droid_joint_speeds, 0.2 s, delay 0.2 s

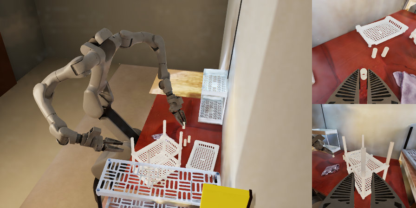R joints -134 -16 45 -114 29 7 56, 272 -386 249, 80 45 -39, 49 -87 0, 50. L joints -3 63 124 -109 -84 3 24, 526 160 88, 57 -31 -76, -48 -88 -1, 20. Camera 886 -1467 1398, -28 78 -56, 94 34 0

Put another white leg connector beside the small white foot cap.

[0.00, 0.00, 0.00, 0.00, 0.00, 0.00, 0.00, 0.58, 0.15, -0.27, -0.17, 0.03, 0.00, 0.06, 0.13, 0.94]
